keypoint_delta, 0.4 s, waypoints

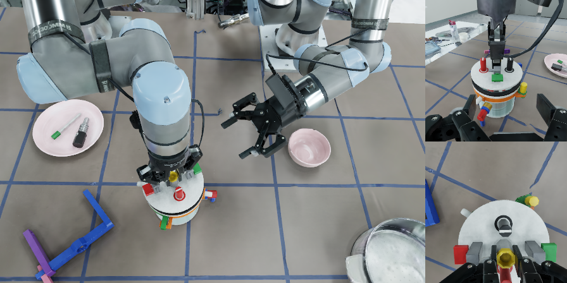R -54 632 270, -1 100 0, 89 0 45, 24. L 75 596 347, -82 41 -40, -45 -2 89, 82. Camera 801, 5 86 50, 100 -5 0

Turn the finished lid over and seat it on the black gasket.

R501507501522500510479500488 L500500500502500496498500504
